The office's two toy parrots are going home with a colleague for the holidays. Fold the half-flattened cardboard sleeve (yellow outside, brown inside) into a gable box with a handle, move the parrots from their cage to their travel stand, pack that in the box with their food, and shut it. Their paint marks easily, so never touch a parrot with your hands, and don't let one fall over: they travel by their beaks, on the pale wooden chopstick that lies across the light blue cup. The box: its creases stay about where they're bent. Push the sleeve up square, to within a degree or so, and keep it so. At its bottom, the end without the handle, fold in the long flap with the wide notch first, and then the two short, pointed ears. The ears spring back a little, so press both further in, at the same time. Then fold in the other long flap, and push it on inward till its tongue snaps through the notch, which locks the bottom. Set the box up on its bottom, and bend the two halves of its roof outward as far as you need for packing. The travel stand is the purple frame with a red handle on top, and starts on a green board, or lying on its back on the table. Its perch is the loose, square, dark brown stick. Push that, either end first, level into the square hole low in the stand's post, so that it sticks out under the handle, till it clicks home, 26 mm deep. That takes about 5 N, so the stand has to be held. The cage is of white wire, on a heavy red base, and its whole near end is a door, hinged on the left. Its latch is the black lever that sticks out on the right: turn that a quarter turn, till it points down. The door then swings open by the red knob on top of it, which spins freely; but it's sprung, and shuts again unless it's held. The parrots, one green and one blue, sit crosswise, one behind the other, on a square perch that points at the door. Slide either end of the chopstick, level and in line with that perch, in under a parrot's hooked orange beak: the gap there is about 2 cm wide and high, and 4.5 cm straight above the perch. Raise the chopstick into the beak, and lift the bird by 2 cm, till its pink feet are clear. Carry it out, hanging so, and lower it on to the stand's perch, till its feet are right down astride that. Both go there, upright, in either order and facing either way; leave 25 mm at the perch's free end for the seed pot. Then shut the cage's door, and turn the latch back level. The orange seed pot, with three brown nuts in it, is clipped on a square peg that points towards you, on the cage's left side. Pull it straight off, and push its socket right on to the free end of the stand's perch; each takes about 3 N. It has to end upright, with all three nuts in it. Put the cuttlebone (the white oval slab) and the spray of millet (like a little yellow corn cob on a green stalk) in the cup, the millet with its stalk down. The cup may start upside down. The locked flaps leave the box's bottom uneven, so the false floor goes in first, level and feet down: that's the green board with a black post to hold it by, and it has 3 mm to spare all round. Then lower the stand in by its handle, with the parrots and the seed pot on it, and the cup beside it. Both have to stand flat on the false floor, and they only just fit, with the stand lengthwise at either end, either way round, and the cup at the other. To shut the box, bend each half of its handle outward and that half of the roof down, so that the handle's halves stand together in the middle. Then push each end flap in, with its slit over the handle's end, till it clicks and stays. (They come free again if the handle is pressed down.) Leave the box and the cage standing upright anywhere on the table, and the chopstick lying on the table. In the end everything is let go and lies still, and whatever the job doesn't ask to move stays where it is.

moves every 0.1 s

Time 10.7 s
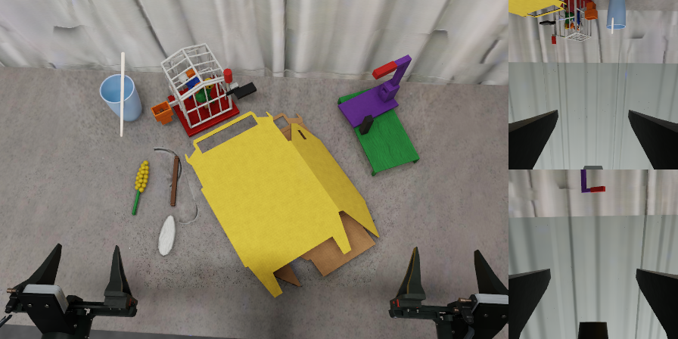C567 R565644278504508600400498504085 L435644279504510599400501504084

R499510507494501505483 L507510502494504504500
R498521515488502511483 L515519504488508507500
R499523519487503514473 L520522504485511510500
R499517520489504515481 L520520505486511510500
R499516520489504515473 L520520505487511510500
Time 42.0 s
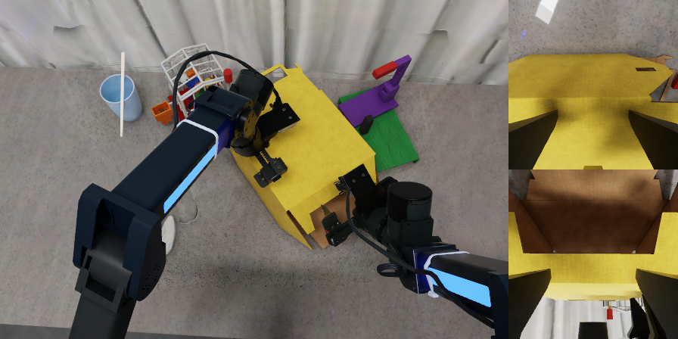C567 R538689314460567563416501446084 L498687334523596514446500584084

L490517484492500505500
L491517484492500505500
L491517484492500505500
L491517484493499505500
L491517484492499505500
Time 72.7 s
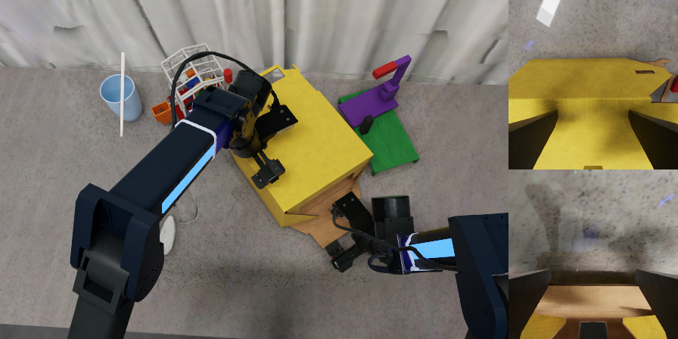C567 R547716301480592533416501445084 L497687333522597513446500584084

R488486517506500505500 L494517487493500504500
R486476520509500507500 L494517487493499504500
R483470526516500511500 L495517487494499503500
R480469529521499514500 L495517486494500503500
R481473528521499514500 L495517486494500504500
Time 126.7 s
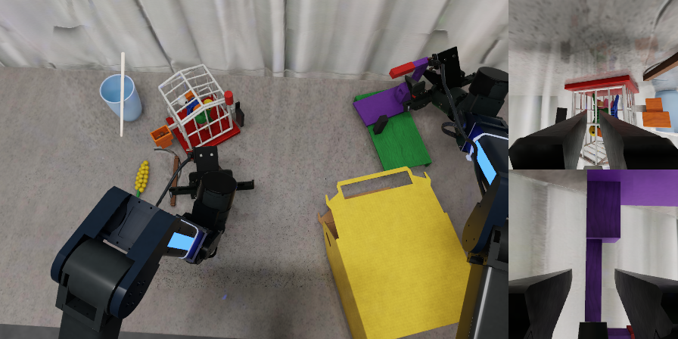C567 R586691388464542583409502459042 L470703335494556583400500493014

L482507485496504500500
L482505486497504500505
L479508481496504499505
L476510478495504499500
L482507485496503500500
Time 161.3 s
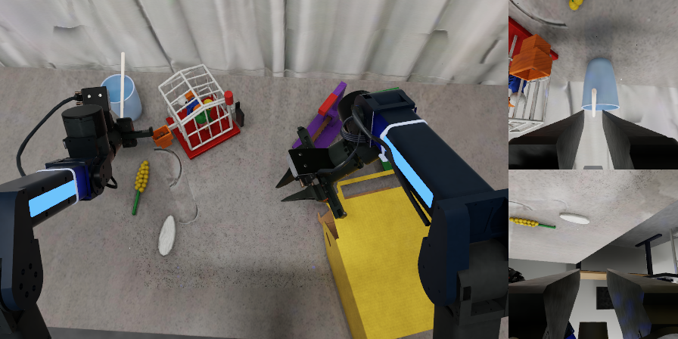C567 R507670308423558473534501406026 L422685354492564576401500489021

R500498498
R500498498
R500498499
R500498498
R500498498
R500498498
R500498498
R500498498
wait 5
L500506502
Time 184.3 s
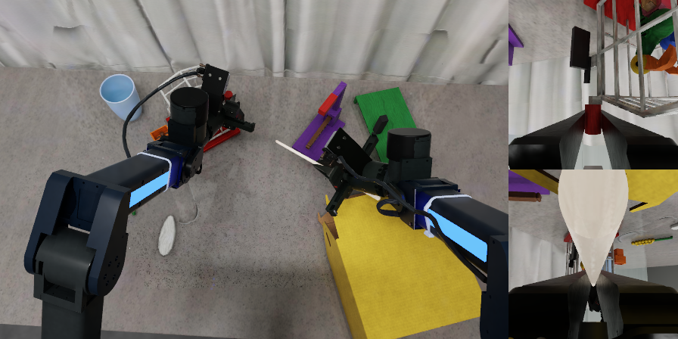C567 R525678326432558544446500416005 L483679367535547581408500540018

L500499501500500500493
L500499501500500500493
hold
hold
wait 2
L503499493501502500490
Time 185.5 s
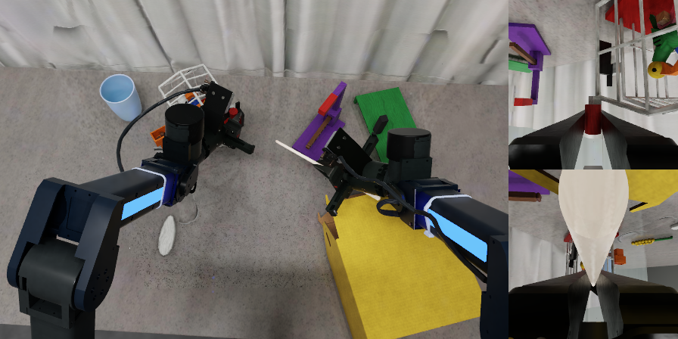C567 R525678326432558544446500416005 L486679355547546575415500553018

L499500462500514501490
L496500462500513500490
L491500463500512500490
L487500464500512500490
R486503503500505501496 L486500471500509500490
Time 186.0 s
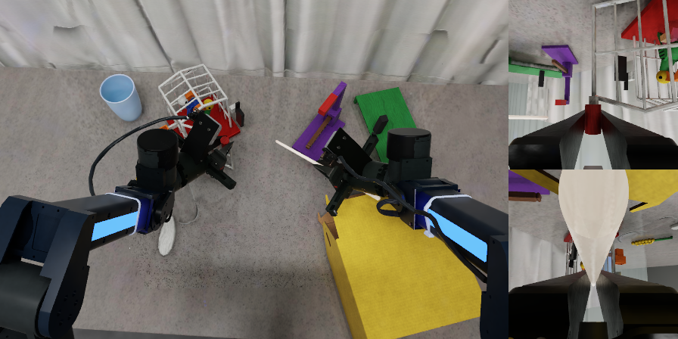C567 R525678326432558545445500417005 L482679339560546566426500567018

R472507506500510501496 L486500477500507500490
R463509509500512501496 L486500480500506500490
R475508509500510501496 L490500485500505500490
R478510508500511501496 L488499487500504500490
R475514508500512500496 L485500486500503501490
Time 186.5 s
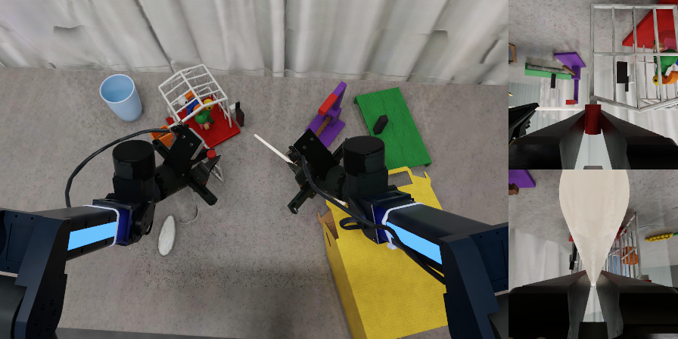C567 R512681329438557554434501424005 L476679333564546562430500572018

R467518506500512500496 L481500485500504501490
R477513506500510501496 L486500489
R479512508500511501496 L485500491
R476514509501512501496 L482500492500502501490
R468519506500512501496 L478500491
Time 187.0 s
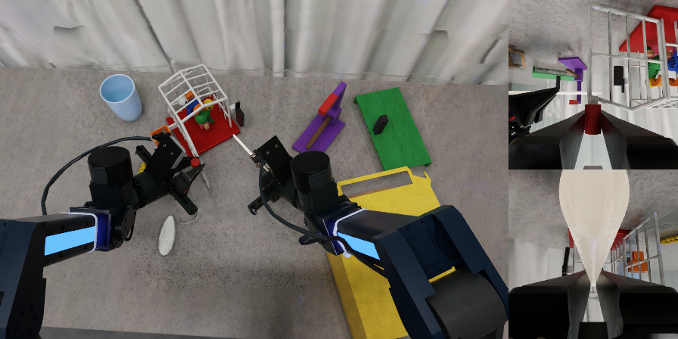C567 R497690330448558563423500436005 L468679328567546559434500575018

R477514505500509501496 L483500493
R481511510501508501496 L481500495500501500490
R482510514501508500496 L479500497
R481512511500507500496 L477500497
R485510506499505500496 L483499498
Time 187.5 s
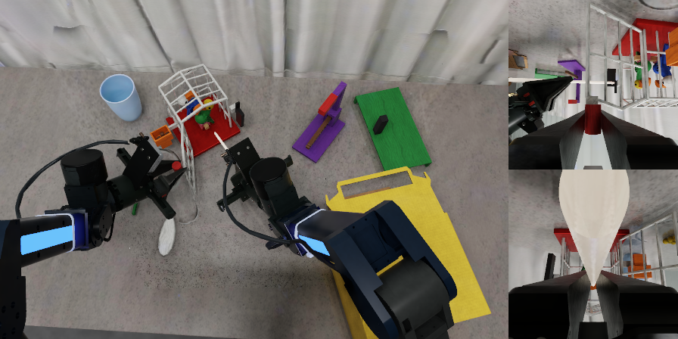C567 R485695333454557568417500444005 L459679326568545557435501576018

R492508508499504500496 L486499500
R496506512500503499496 L488500501
R496505511 L489500501
R496505508 L490500501500500501490
R497505507 L491500502
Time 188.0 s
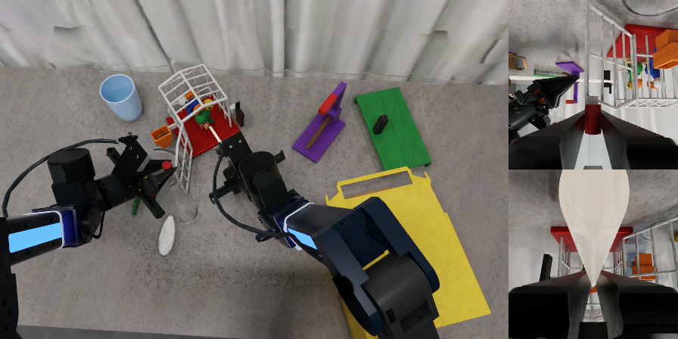C567 R482696338456557569416500446005 L455679326568546557436501577018

R497505507 L491500502
R497505506 L492500502
R497504506 L491500502
R499504504 L493500501
R501504502 L496500501500499501514
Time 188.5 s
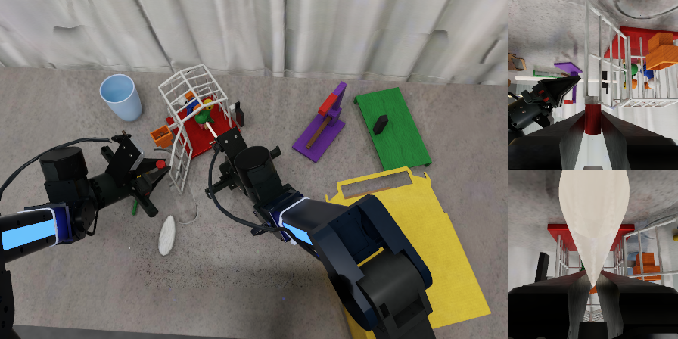C567 R480696340456557569416500446005 L452679327568546557436501577018

R501504501 L498500500500499501507
R501504501
R501503500
R501502500
R501502501
R501502501
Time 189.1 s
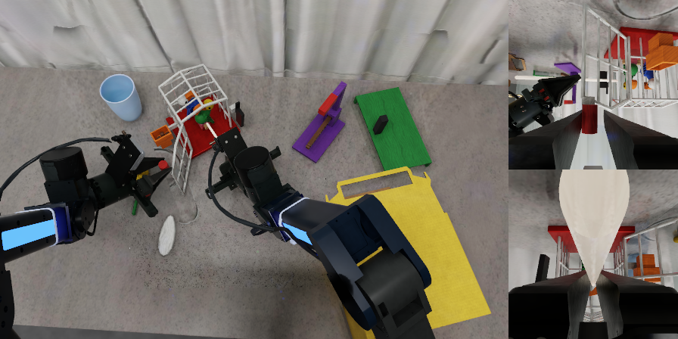C567 R481697340456557569416500446005 L452679327568546557436501577025

R501502500
R501502501
R501502501
R501502500
hold
R501502501
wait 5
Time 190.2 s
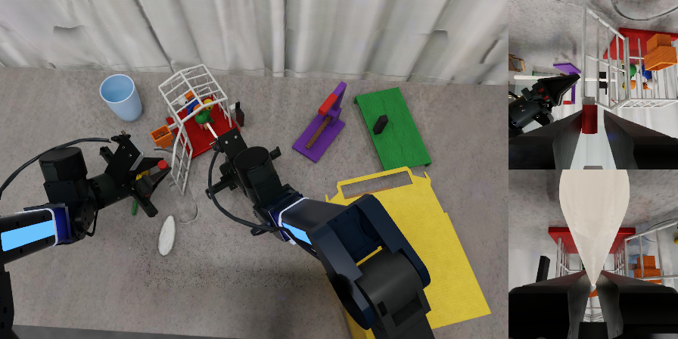C567 R481698340456558569416500446005 L452679327568546557435500576025

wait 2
R498499505
R496499509
R493500513
R492502514
R492502514
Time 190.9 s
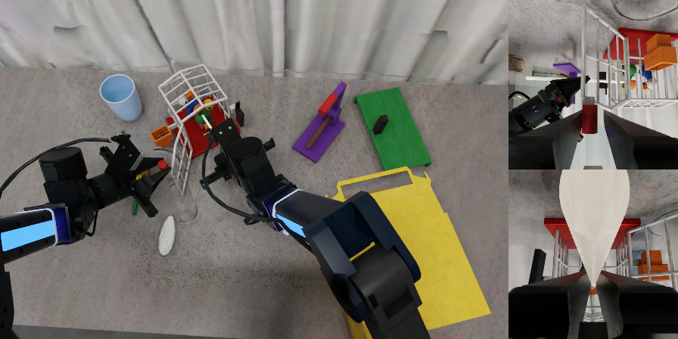C567 R477697346456557570415500447005 L452679327568546557435500576025

R494502512
R495502510
R498502505
R498502504
R497502505
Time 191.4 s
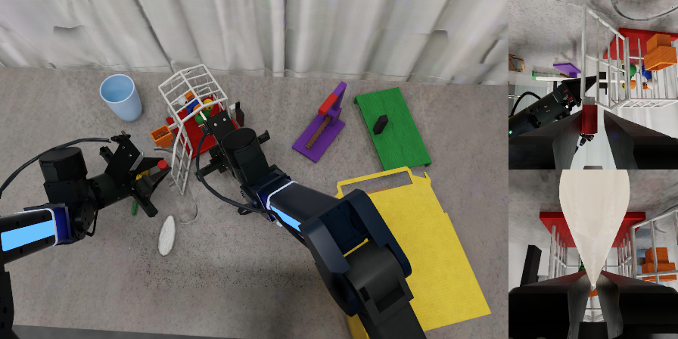C567 R475697350456557570415500447005 L452679327568546557435500576025

R497502506
R497502506
R497502506
R498501504
hold
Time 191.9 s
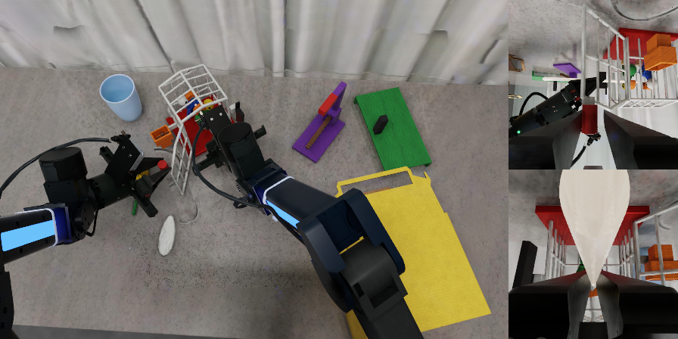C567 R473697353456557570415500447005 L452679327568546557435500576025

R501502500
R501502500
hold
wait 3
R500496499
R500491499
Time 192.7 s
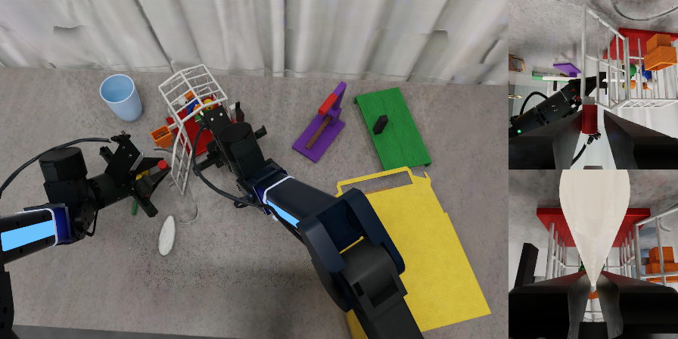C567 R474698352457558569415500447005 L452679327568546557435500576025

R500487500
R499484500
R499485500
R499485500
R500483499
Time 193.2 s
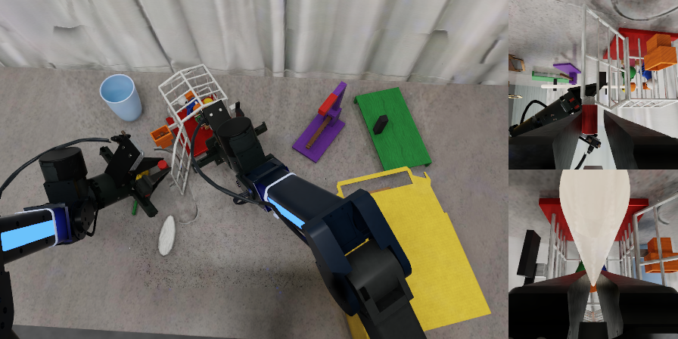C567 R474693352457559569415500447005 L452679327568546557435500576025

R500483498
R504488492
R507493488
R509494483
R510492481
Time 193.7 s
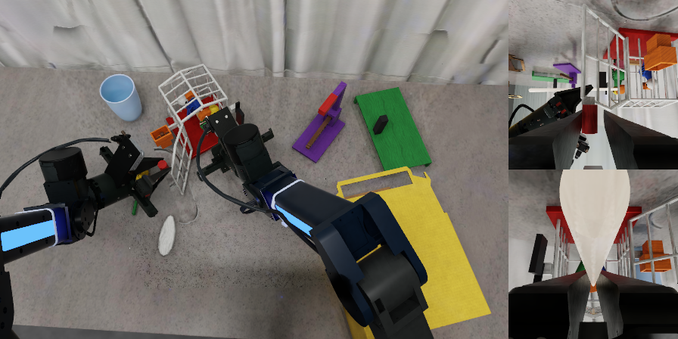C567 R477692347458560568415500447005 L452679327568546557435500576025

R512490479503501502496
R514491477503502502496
R516492483502510502496
R516492490502517503496
R515491495502521503496
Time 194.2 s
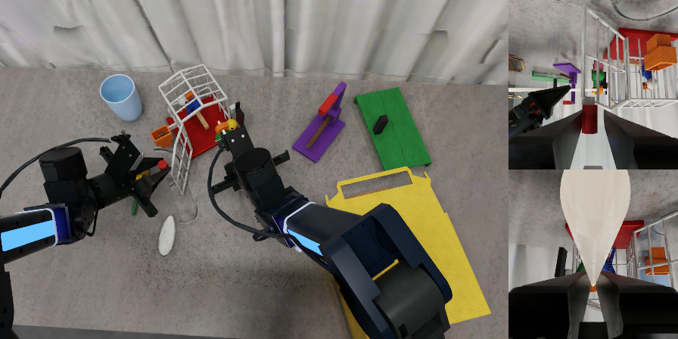C567 R486692337467560573409501458005 L452679327568546557435500576025

R515492497502522502496
R516493497502523502496
R518495496501523502496
R519496495501523502496
R519496496501524501496
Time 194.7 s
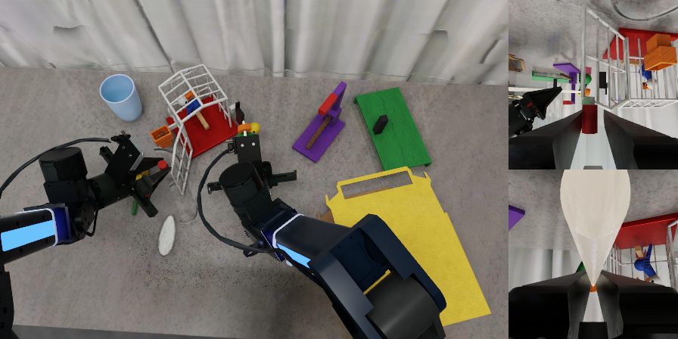C567 R493691335493559580400501490005 L452679327568546557435500576025

R519496495501524501496
R519496495501524501496
R519498493501523501496
R519499493501523501496
R520499493501523501496
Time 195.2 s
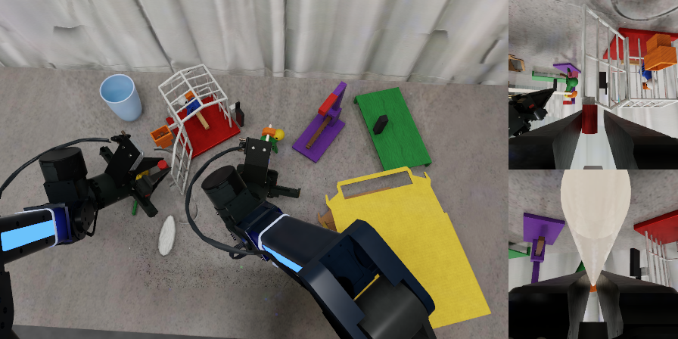C567 R500691332519559579403500524005 L452679327568546557435500576025

R521499493501524500496
R521499492501524500496
R520499492501522499496
R515499493501515499496
R513499496501512498496
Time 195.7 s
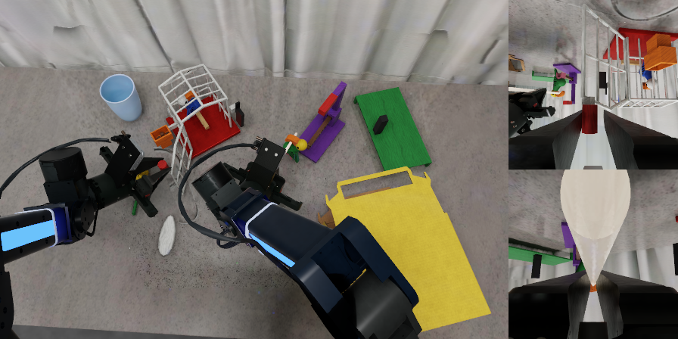C567 R507692330540560569414499551005 L452679327568546557435500576025

R512498498501510499496
R512497498501510498496
R512498501501507498496
R511498503502504498496
R510498505502503498496
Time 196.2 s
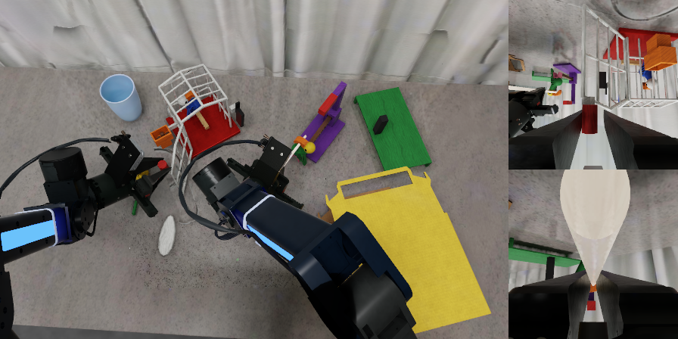C567 R510692331546560565419499558005 L452679327568546557435500576025

R507498504502502498496
R505497502
R503496501
R503496501
R503496500
R503496500
R503496500
R503495500
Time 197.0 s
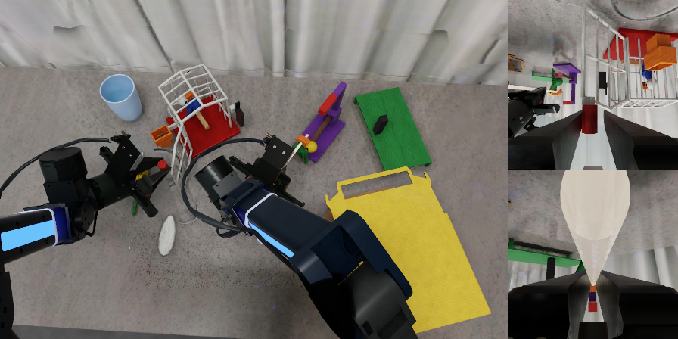C567 R511693332547560565419499559005 L452679327568546557435500576025

R504496500
R503497500
R502497500
R502497500
R503497500
R503497500
R502497500
R503497500
R502496500
R502496500
R503497500
R503497500
R502497500
R502497500
R503497500
R502497500
R502497500
R502497500
R503497500
R502497500
R502497500
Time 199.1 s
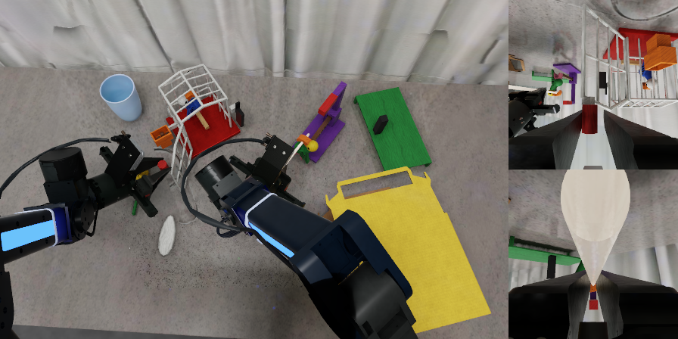C567 R511692332548559565420499559005 L452679327568546557435500576025

R502498500
R502498500
R502498500
R502498500
R502498500
R501498499
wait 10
R505500508
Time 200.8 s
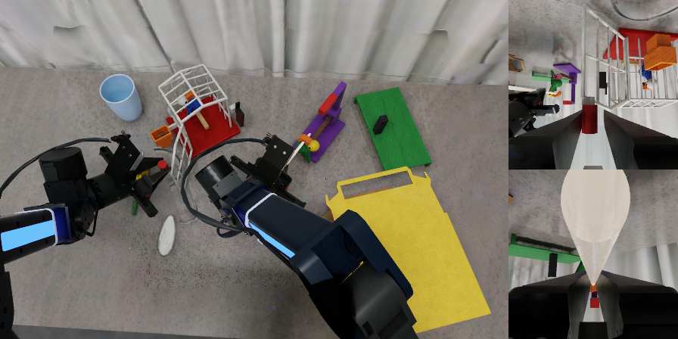C567 R512692332548558565420500560005 L452679327568546557435500576025

R511500515
R514500520
R514502521
R511504520
R510505520
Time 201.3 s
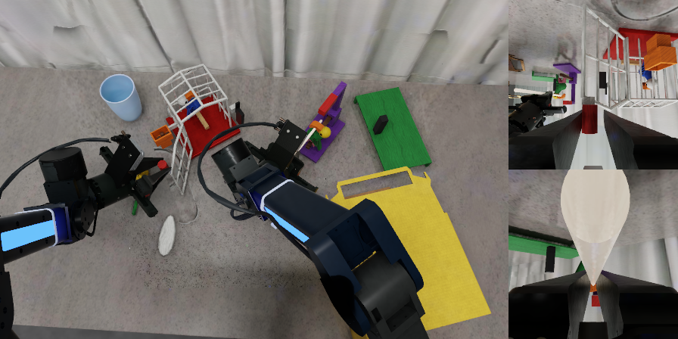C567 R519691340550557565420500560005 L452679327568546557435500576025

R511504520
R510504519
R506504513
R504504511
R503504511
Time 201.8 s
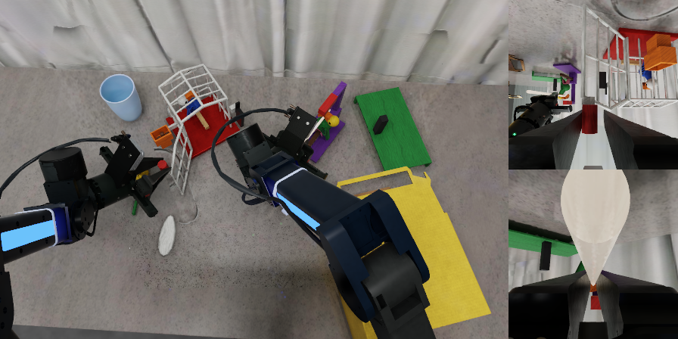C567 R523691346550557565420500560005 L452679327568546557435500576025

R503504511
R504504509
R502504508
R502504508
R502503509
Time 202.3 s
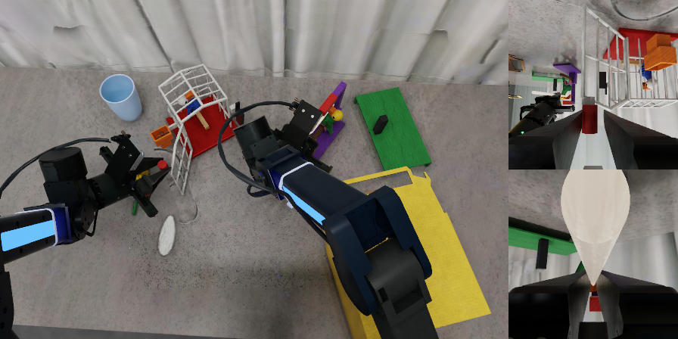C567 R526691350550557565420501560005 L452679327568546557435500576025

R502504509
R501504506
R499504503
R498504502
R497504502
R497504502
R498504502
R498504502
R497504502
R497504502
R498504502
R498504501
R498504501
R498504501
R497504502
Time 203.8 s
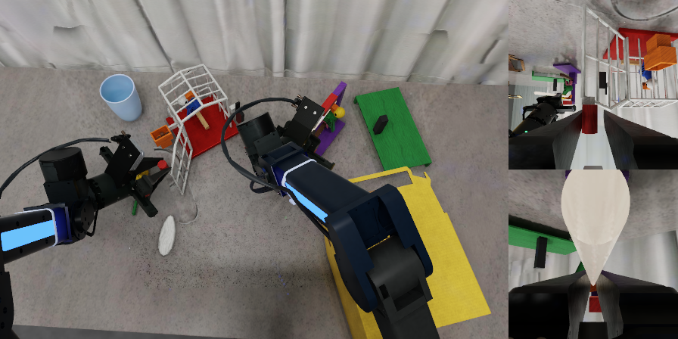C567 R527691351549558565420501560005 L452679327568546557435500576025

R497504502
R498504501
R499503501
R499503501
R499503501
R499503501
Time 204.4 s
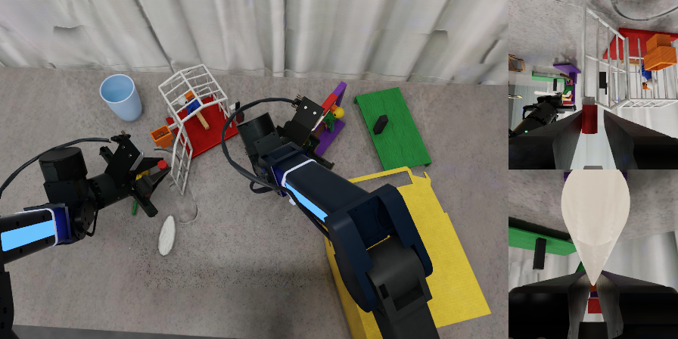C567 R526691351549558565420500560005 L452679327568546557435500576025

R499503501
R499502501
hold
hold
hold
hold
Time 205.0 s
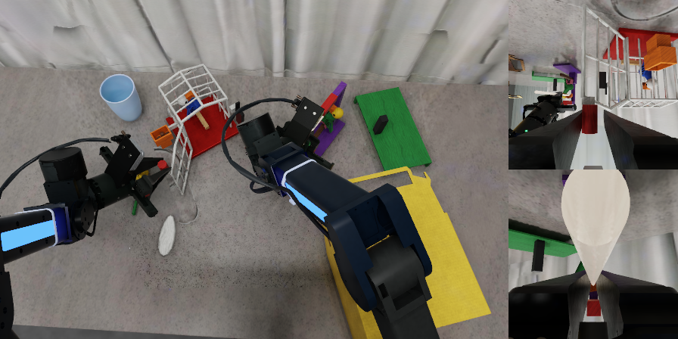C567 R526692351548558565420500560005 L452679327568546557435500576025

hold
R500504500
R500507500
R500509500
R500508501
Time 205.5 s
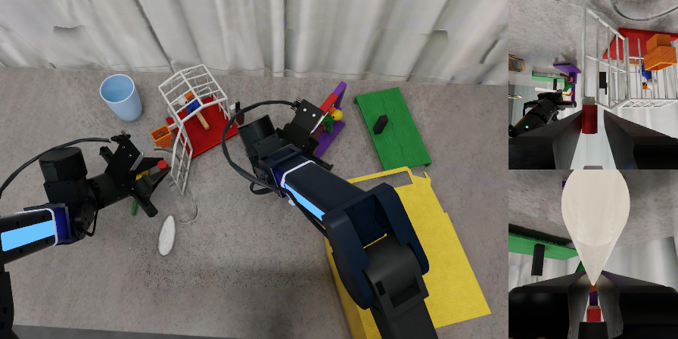C567 R526694351548559565420500560005 L452679327568546557435500576025

R500508501
R499508501
R499506501
R499505501
R499507501
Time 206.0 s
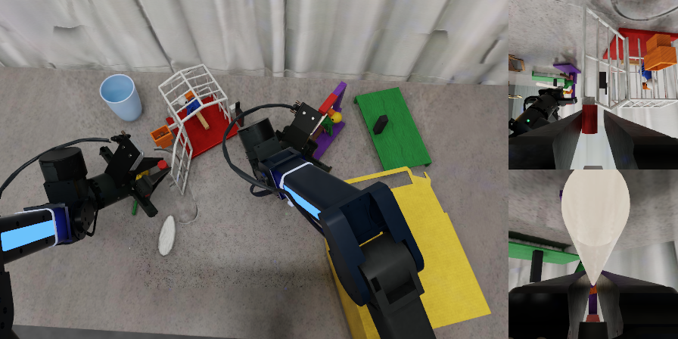C567 R526697352548558565420500560005 L452679327568546557435500576025

R499508500
R499505500
hold
hold
hold
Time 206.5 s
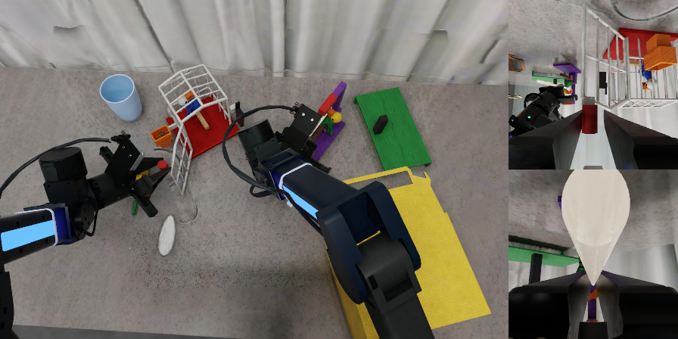C567 R526699352548558565420500560005 L452679327568546557435500576025

hold
R496500494
R492500489
R491498486
R491495489
R494495491
